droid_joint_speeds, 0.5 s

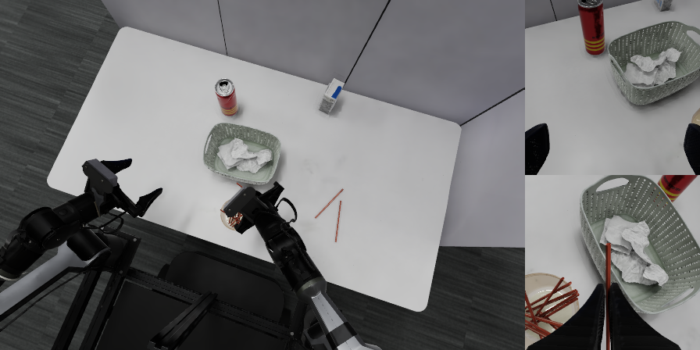R joints 48 80 -47 0 17 -23, 251 -25 184, 45 54 -71, 88 -42 24, 2. L joints -22 33 -26 -1 34 5, 198 222 227, 72 -31 -62, -39 -92 1, 99. Camera 147 -100 945, 20 7 -98, 32 -95 0

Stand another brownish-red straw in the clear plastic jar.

[0.15, 0.11, 0.01, 0.01, -0.35, 0.33, 1.00, 0.00, 0.00, 0.00, 0.00, 0.00, 0.00, 0.00]
